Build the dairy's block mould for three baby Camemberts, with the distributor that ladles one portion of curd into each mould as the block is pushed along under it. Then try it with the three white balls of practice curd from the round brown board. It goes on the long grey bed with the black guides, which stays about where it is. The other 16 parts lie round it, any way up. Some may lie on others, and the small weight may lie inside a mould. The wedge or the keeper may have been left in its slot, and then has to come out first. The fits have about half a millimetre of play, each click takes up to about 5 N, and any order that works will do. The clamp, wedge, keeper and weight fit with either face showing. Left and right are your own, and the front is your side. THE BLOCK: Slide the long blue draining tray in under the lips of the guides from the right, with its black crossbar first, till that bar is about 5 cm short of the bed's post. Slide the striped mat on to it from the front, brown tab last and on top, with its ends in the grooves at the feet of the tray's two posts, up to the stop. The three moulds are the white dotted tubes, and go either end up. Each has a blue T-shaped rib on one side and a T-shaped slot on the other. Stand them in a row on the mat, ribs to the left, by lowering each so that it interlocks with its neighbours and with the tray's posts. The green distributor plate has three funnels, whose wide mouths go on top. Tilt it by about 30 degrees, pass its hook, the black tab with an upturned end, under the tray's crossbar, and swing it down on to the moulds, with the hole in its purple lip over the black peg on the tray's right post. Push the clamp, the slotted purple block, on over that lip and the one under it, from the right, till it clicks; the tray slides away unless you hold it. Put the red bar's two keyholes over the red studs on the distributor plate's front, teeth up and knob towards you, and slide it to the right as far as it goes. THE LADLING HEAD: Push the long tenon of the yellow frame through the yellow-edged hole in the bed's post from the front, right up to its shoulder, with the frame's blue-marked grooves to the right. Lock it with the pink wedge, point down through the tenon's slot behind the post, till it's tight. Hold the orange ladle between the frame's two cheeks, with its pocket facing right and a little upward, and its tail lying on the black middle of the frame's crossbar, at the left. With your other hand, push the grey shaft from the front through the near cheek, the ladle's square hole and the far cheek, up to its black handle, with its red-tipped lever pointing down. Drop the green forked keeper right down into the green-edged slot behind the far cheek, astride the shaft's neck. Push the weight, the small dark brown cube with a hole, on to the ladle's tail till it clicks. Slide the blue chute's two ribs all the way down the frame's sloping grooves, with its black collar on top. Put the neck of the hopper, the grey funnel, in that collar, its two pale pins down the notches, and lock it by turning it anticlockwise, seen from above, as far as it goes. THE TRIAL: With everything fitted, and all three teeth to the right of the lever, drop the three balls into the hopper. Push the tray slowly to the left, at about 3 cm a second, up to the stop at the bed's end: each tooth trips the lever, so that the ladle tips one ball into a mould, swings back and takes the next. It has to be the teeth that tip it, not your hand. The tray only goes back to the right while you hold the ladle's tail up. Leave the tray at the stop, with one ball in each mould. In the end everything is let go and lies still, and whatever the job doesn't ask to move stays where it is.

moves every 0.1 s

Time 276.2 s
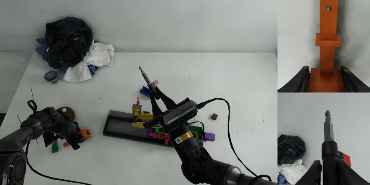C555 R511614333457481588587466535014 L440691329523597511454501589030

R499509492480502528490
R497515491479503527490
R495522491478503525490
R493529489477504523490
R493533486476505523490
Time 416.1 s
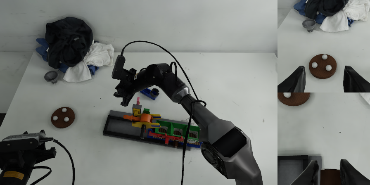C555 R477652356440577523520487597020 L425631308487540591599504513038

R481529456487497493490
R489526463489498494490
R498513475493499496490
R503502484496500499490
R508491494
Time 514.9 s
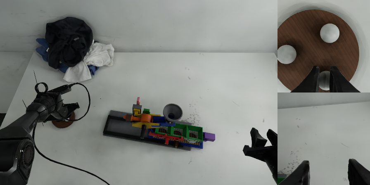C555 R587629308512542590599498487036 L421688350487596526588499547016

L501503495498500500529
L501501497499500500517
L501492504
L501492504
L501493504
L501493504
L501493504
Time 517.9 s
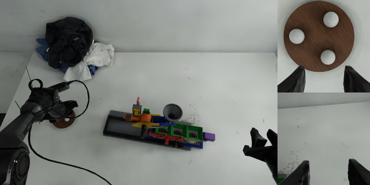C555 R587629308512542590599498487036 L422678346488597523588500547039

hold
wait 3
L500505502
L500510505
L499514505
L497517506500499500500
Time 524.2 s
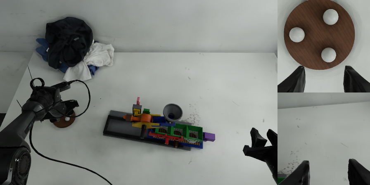C555 R587629308512542590599498487036 L423678346487597521588501547039

L499504501
L499506503
L499508505
L500510506
L499513506
L497516506
L497517506
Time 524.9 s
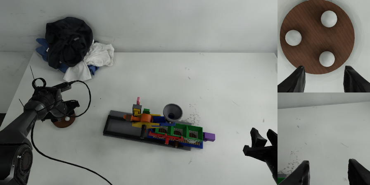C555 R587629308512542590599498487036 L423681348487597521588501547039

L496518505
L496519504
L495520503
L496519502
L496517501
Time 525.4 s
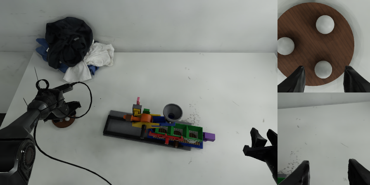C555 R587629308512542590599498487036 L423685350488597522589501546039

L496513500
L496511499
L496509499
L496509499
L496509498499498500470
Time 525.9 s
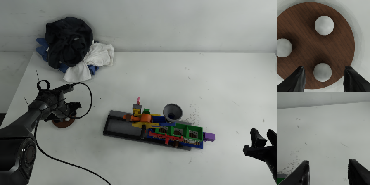C555 R587629308512542590599498487036 L423687350488597522589501546033

L496508499500498500470
L497507499500499500483
L498505498499499500495
L498505498499499500494
L498505498499499500494
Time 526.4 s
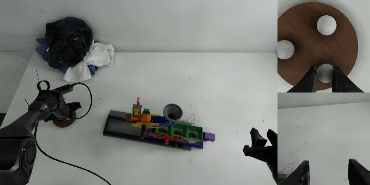C555 R587629308512542590599498487036 L423687350488597522588500547015

L498505498499499500504
L498505498
L498505498
L498505498
L498504498
L498505498
L498505498
L498505498
L498505498499499500525
L498505498499499500525
L498504498499500500516
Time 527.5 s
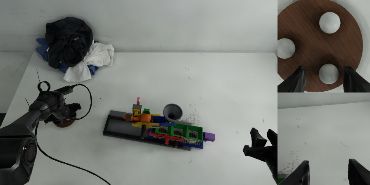C555 R587629308512542590599498487036 L422689349488597521588501547038

hold
L500496502
L501496502
L501496502
L501497502
L501497502
L500497501
L500497501
L500497501
L500498501
L501498501
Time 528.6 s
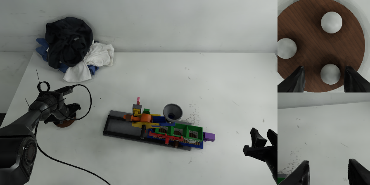C555 R587629308512542590599498487036 L422689349488597521588501547039

hold
hold
L501496498
L501493496499500500500
L502489494
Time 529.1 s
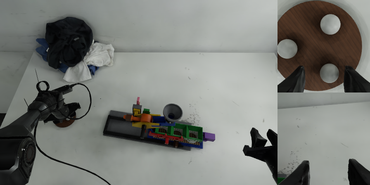C555 R587629308512542590599498487036 L422687349488597522588500547039

L503486493
L504485493
L504484494
L505484494
L505484494
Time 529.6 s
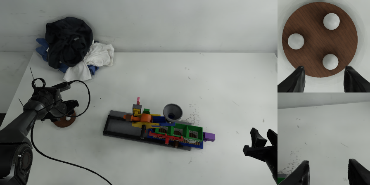C555 R587629308512542590599498487036 L422680348487597522588501548039

L505490495
L504496496
L503500497
L503501497
L503502497
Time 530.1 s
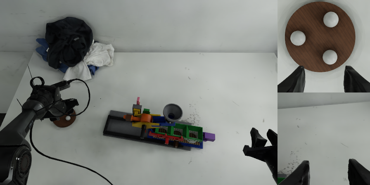C555 R587629308512542590599498487036 L423678347487597521588501547039

L503501498
L502501499
hold
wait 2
L500503502
L500506504
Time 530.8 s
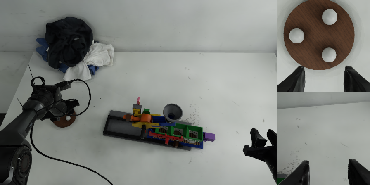C555 R587629308512542590599498487036 L423678347487597521588501547039

L500508505
L501510506
L499513506
L497515506
L496516506
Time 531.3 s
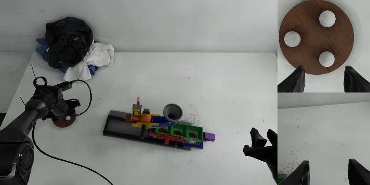C555 R587629308512542590599498487036 L423681349488597520588502547039

L496517505
L496519504
L496520503
L496518502
L496516501
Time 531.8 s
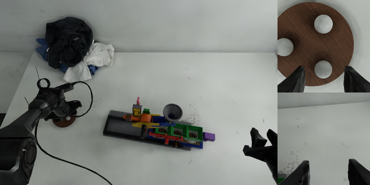C555 R587629308512542590599498487036 L423685350488597521589501546039

L496513500
L496511500
L496509499
L496508499
L496507499499499501470
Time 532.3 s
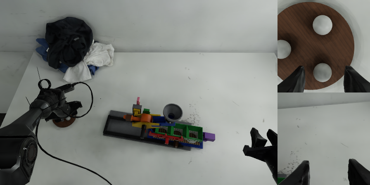C555 R587629308512542590599498487036 L423687351488597521589501546033

L496507499499499501470
L496506499499498500483
L497504499499499500494
L497504498499499500494
L497504499499499500494
L498504498
L498504498
L498504498
L498503498
L498503498
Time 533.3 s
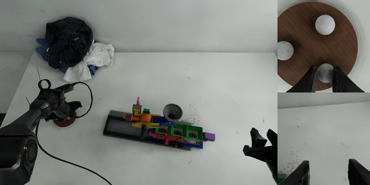C555 R587629308512542590599498487036 L423687351488597522588500547016

L499504498
L499504498
L499503498
L499503498499500500524
L499504498499500500524
L499502498499500500515
L501496501
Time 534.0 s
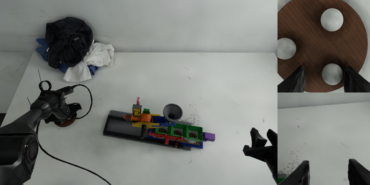C555 R587629308512542590599498487036 L422690349488598519588502548039

L501493503
L501493503
L501494503
L501494503
L501495502
L501496501
L501498500
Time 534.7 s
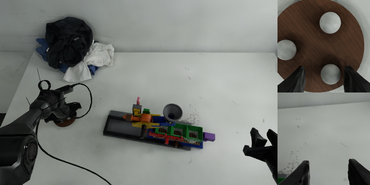C555 R587629308512542590599498487036 L422689350488597520588501548039

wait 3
L501496498
L502492496
L502488495
L503486495
L504485495
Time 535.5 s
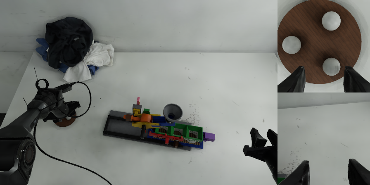C555 R587629308512542590599498487036 L422685349487597520588501548039

L504484496
L505484496499501500500
L506484496
L505490496
L504496497
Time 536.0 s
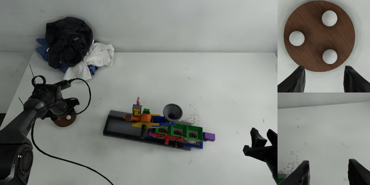C555 R587629308512542590599498487036 L423678348487597520588502548039

L503500498
L503501499
L503501499
L502501499
hold
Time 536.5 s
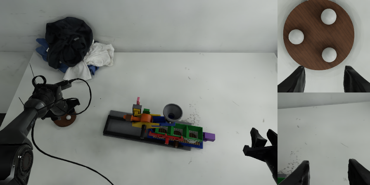C555 R587629308512542590599498487036 L424678348487597520588502547039

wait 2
L493500500500496500506
L486500500500492500506
L479498500501487500500
L473497501502483500500
L472499501502483500500
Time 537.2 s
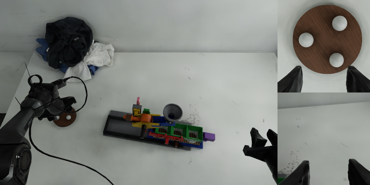C555 R587629308512542590599498487036 L419677348486597520582500557044

L472500502502484500500
L478506502501488500500
L482512503500491500500
L488512502500495501500
L492508503500497501500
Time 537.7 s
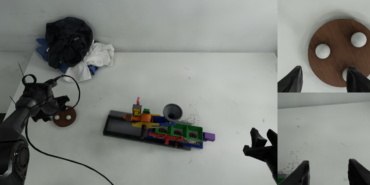C555 R587629308512542590599498487036 L414678349483597519575500566044

L494505503
L494505502
L494504502
L494504502
L495503502
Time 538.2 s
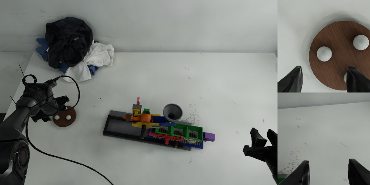C555 R587629308512542590599498487036 L413679349483597518574500567044

L497502502
L498501501
hold
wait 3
L499504501
L498509502
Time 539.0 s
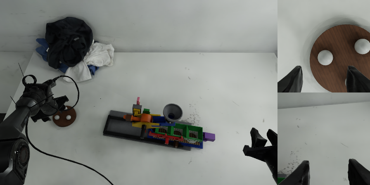C555 R587629308512542590599498487036 L412680349482597519574500568044

L497514503
L496518503
L496520502
L497521501
L498517500
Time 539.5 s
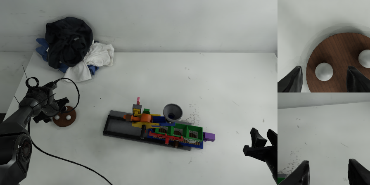C555 R587629308512542590599498487036 L411686351482596520574500568044

L499513499
L499509498
L499506497
L500505497
L500504496
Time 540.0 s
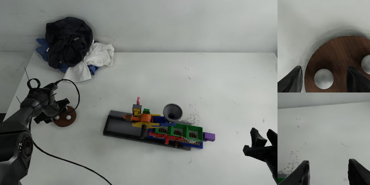C555 R587629308512542590599498487036 L410689352482596520574500568044

L501504496499500499465
L501503496499500499465
L501503496499500500478
L501502497500500500492
L501502497499500500492
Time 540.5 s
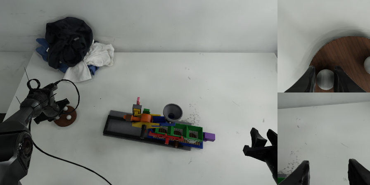C555 R587629308512542590599498487036 L410689352482596520574499568018

L501502497499500500492
L501502497
L501502497
L501502497
L501502497
L500502497
L500501498
L500501498
L500501498
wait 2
L500490501500500500490
L501480502501500500490
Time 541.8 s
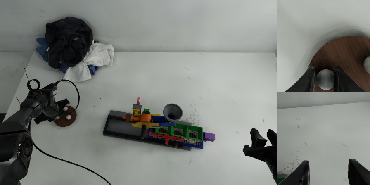C555 R587629308512542590599498487036 L410689352482596521573499568018

L506468504502502500490
L510456509504504500490
L532452521507513500490
L553453529509522500490
L571456527510528500490
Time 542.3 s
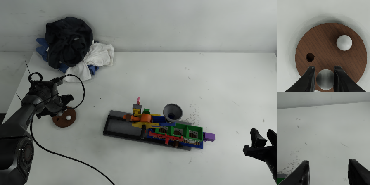C555 R587629308512542590599498487036 L419679353484597520582502557018

L578457521510530500490
L579455512511530499490
L579453507511529499490
L579452502511529498490
L579451499511529498490
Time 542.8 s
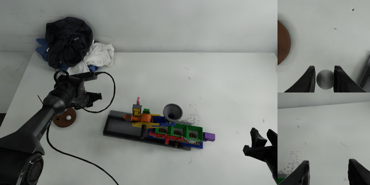C555 R587629308512542590599498487036 L450667353495595531598499520018

L579452495511530498490
L579452493512530497490
L579453490512530496490
L579453487512529496490
L579453483511529495490
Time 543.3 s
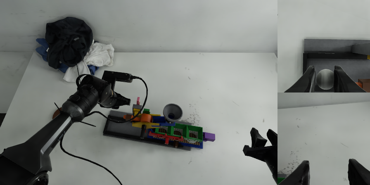C555 R587629308512542590599498487036 L480655348510592539598498479018

L578452479511529495490
L577453474511529495490
L576454470511529494490
L576456470511528494490
L577458470511527493490
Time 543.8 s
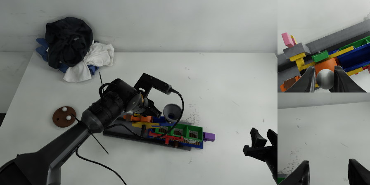C555 R587629308512542590599498487036 L509643336528587540582499443018

L571466479509523493490
L565476487508519494490
L548489495506513494490
L535497499505509494490
L522499501504505494490
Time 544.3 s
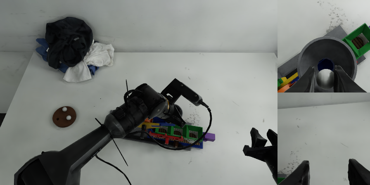C555 R587629308512542590599498487036 L527642331538585537569500427018

L516497503504503494490
L512493502504502494490
L511490502504501495490
L511487502504501495490
L510485502504501495490
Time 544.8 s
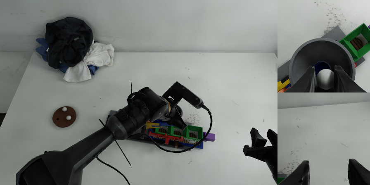C555 R587629308512542590599498487036 L528644331539584537568500427018

L510485502504501494490
L509485503503501494490
L508487502503501495490
L505489501502501497490
L503492500
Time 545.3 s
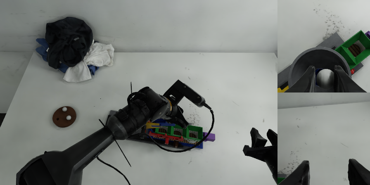C555 R587629308512542590599498487036 L530642332542582539568500426018

L502494500
L501497499
hold
hold
hold
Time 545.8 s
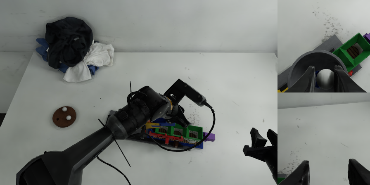C555 R587629308512542590599498487036 L531641332543581539567499426018

L499500500500500500514
L499500500500500500512
L500500500500500500509
hold
hold
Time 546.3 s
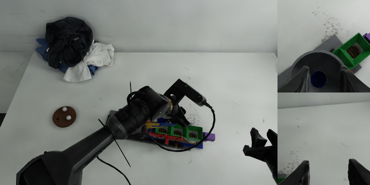C555 R587629308512542590599498487036 L531641332543581539567499426029

hold
hold
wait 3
L496492501
L494485502500498500500
L479484507499494500500
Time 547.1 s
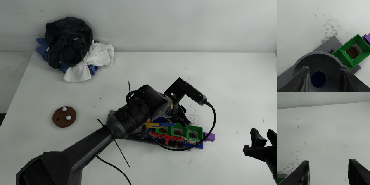C555 R587629308512542590599498487036 L531640332544581539567499426029

L464487511498490501500
L444495521496483501500
L430504527495477501500
L422516531494474502510
L421522531493473502510
